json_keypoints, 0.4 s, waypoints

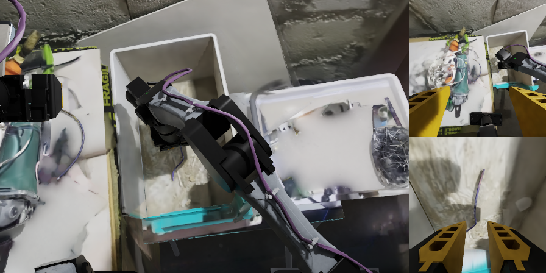R 352 67 -140, 1 -14 -99, 16 -98 14, 30. L 269 277 302, 46 1 -89, 1 -100 -1, 93. Camera -4 -6 852, 35 1 -94, 0 -100 -1
{"right": {"points": [350.4, 84.0, -20.8, 348.2, 91.0, -143.1, 356.0, 42.3, -135.9]}, "left": {"points": [214.5, 275.9, 408.9, 269.8, 221.0, 301.6, 269.1, 333.9, 302.9]}}

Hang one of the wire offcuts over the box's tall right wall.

{"right": {"points": [351.5, 82.6, -37.4, 351.8, 91.9, -159.5, 359.5, 43.8, -153.3]}}
